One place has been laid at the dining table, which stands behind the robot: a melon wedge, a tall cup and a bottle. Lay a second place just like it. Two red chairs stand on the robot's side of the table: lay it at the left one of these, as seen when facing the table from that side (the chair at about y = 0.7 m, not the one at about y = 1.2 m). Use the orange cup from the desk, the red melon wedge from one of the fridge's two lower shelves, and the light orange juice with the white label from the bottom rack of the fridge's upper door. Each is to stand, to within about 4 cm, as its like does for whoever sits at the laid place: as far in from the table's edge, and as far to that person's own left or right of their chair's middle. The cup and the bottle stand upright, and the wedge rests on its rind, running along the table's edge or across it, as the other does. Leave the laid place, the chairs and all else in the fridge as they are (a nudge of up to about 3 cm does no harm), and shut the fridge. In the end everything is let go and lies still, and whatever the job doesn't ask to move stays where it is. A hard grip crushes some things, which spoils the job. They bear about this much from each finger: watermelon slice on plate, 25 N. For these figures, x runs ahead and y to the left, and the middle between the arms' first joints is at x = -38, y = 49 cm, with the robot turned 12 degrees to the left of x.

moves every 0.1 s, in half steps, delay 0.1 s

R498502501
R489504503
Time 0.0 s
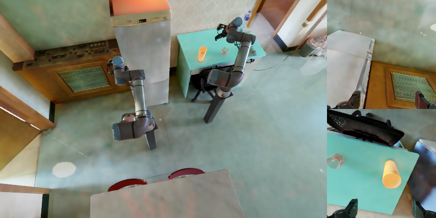C562 R641792606482588543410503457087 L408794499479589541409498458088

R474508506498498500500
R456514510497496497500
R435522513495494497500
R414528514495492495500
R390534514496490493500
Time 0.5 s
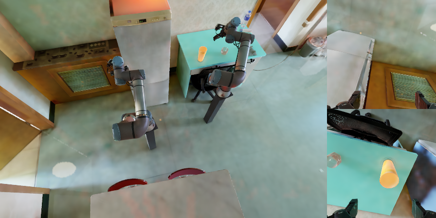C562 R637794607482589542411503455087 L408794499479589541409498458088

R365540513498490493500
R340544507498490491500
R316548495502490492500
R293550479503490495500
R273552460507488496500
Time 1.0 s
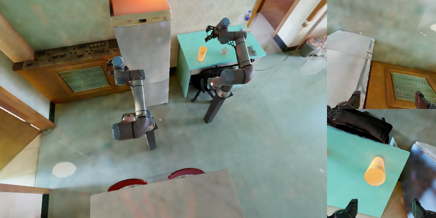C562 R616799609483590540413506451087 L408794499479589541409498458088

R258554437511488498500
R310542444508490500500
R304542424512490503500
R298544400513490505500
R282548371514490510500
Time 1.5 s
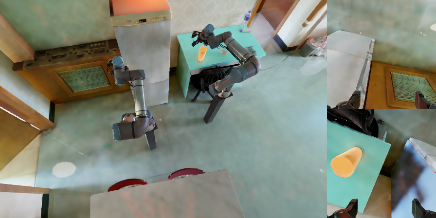C562 R584807602482588543416509446087 L408794499479589541409498458088

R327538390510492509500
R326538367512492511500
R331538348511492513500
R328540325512490517500
R335542308512490519500
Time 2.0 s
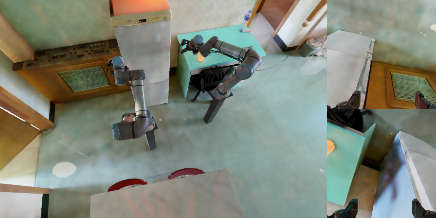C562 R556813583475584548418508443087 L408794499479589541409498458088

R351540301509490521500
R373536309507490520500
R398532327506492518500
R422526356504494515500
R446518392503496511500
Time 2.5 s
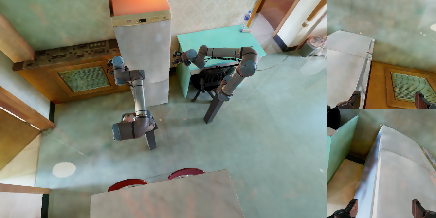C562 R535818555465579550421503439087 L408794499479589541409498458088

R467512430502498507500
R481508458
R491504479
R495502488
R497500495
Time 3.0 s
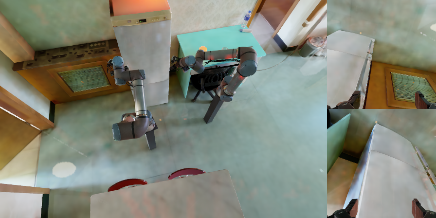C562 R530820545461577551421501438087 L408794499479589541409498458088

hold
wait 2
R487498501500498502500
R457492506503496503500
R408486513505494505500
R352482518508490508500
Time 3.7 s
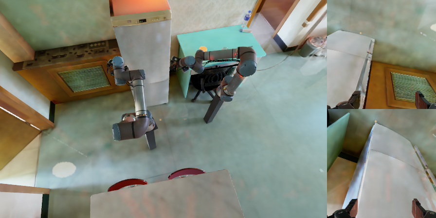C562 R527820544460576551422500438087 L408794499479589541409498458088

R293482522512488511500
R244492522515484514500
R288498517512488511500
R262516512515486514500
R243536508517484516500
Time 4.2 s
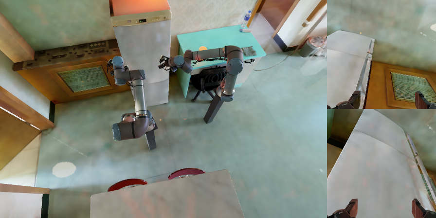C562 R498817547453571552426500433087 L408794499479589541409498458088

R293536505513488513500
R272558500515486514500
R261582492515486516500
R311570491514488512500
R302592485513488513500
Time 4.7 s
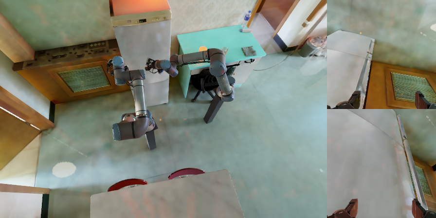C562 R460825548443562554431500428087 L408794499479589541409498458088

R310608479515488514500
R313624473515488514500
R330630469515488514500
R361620470513490513500
R399596476510492511500
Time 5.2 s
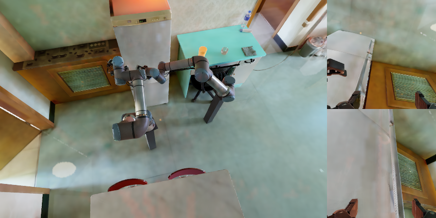C562 R435839545436554554435500424087 L408794499479589541409498458088

R438566485507494506500
R465540492
R483522496
R492512498
R496506499
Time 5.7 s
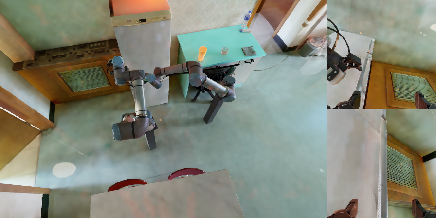C562 R425849542433550554437501422087 L408794499479589541409498458088

hold
hold
hold
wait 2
R491500510500500500460
R483500519500500500460 L498500500502498499500
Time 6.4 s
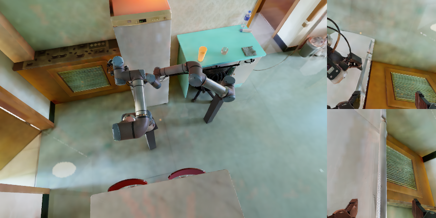C562 R424850542433550554438501422087 L408794499479589541409498458088

R475500525500500500460
R470500532
R467500533500500500462 L498500500502496499500
R467500533498500500477
R465500535498500500491 L498498500504496499500
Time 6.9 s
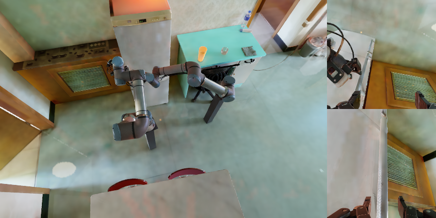C562 R421850545433550554438501422047 L408794499479588542410499457088

R463500532500500500491 L498498500504496499500
R463500532 L498498500504496499500
R461500532 L498498500505496497500
R466500531
R466500531500500500493 L498498500505496497500
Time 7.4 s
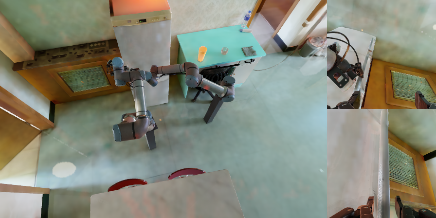C562 R415850550433550554438501422038 L408794499479588543411501455088

R464500530500500500493 L496498499505494497500
R466500529498500500493 L496498499505494497500
R474500523 L496498499505494497500
R484500515 L496498499507492496500
R492502508 L496498499507492496500
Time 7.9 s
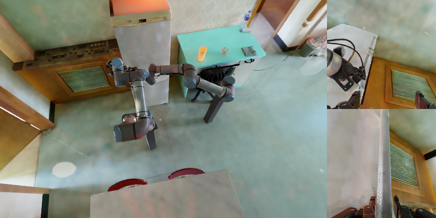C562 R410850554433550554438501422031 L407793499479587545412503452088

R497502505 L494498499509492496500
R499502504500502500494 L494498499509490496500
R500500502500502500494 L494498499509490496500
R500500500500500500494 L494498499509490496500
R500500498 L494498501510490494500
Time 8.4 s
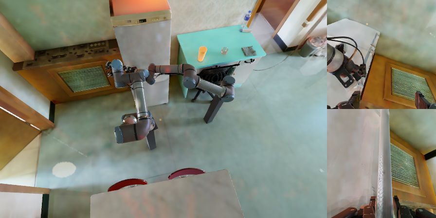C562 R409850555433551554438501422029 L406793499478585548415508448088

R502500492 L494498501510490494500
R502500490 L494498501510490494500
R504498484500496500500 L494496499509490496500
R505494481 L494496499509490496500
R506490475500492502500 L494496499509492496500
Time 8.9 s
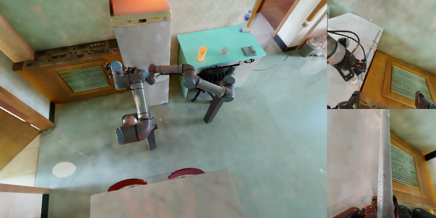C562 R410851555433551554438501422025 L405793499478583551418513444088

R508490469500492502500 L494498499509492496500
R507490461500490502500 L494498499508492494500
R509490455500488502500 L494498499508490494500
R512490451501488502500 L494498499508490494500
R512490449501488502500 L496498499509490496500
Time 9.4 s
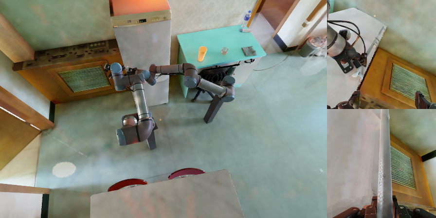C562 R411851551431551552440501420025 L404792498477581554422518441088

R513490448500488502500 L496496499509490496500
R515490448500486500500 L496496501509490496500
R515490448500486500500 L494496501509490496500
R515490448500486500500 L494498501509490496500
R517490448500486502500 L494498499510490494500
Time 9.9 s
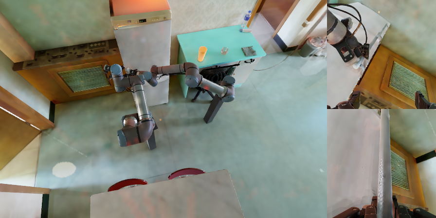C562 R413851545428551548445501416025 L404792498476579557426523437088

R517490448500486502500 L494498499510490494500
R519490449500486502500 L494498499510490494500
R519492455500488502500 L494496499509490496500
R522492462502490500500 L494496499509490496500
R522492462502490500500 L494496499509490496500
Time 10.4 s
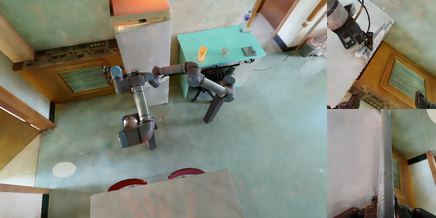C562 R416851537425551542452500412025 L403791498475576560430529435088

R522492462502490500500 L494498499509490496500
R520492462500488500500 L494498499509490496500
R520492460500488500500 L494498499510490494500
R518492459500488500500 L494498501510490494500
R521492458500488500508 L494498501507492496500
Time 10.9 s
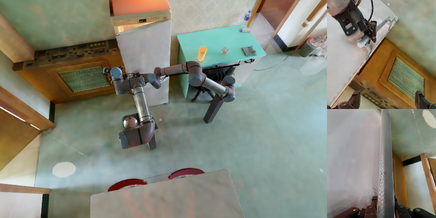C562 R419851531422551537457501410025 L402791498474574562434534433088

R523492456500488502508 L496498501505494497500
R525490455500488502508
R528490453500488502508 L498500500502498499500
R527492455500488502500
R529492456502486500500 L498500500502498499500
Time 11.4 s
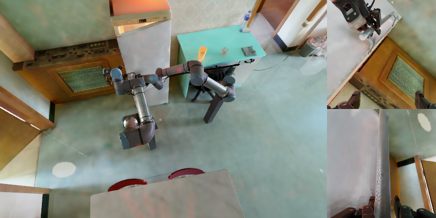C562 R422851525420551533462500407033 L401790498473572564437537432088

R527492455502486500500
R527492455502486500500 L500500500502498499500
R521492464500490500500
R523492464500490502500 L500500500502498499500
R525492465500490502500 L500500500503496497500
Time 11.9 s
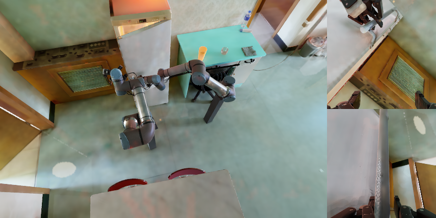C562 R426851519418551528468501405033 L401790498473572564438538431088

R528492461500488502500 L500500500505496497500
R530492460500488502500 L500500500505496497500
R532492460500486500500 L500500500505496497500
R533492459500486500500 L500500502505496497500
R533492459500486500500 L500500502505496497500
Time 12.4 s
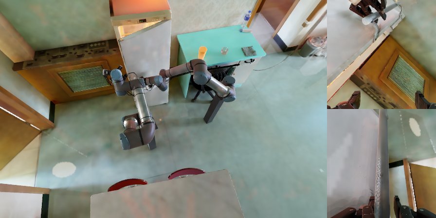C562 R430851514417551523474500403033 L401790498473571565440541431088

R533492459500486500500 L500502502505496497500
R524492469500490502500
R526492469500490502500 L500502500503498497500
R528492470500490502500 L502502500503498495500
R531492466500488502500 L502502500505496495500
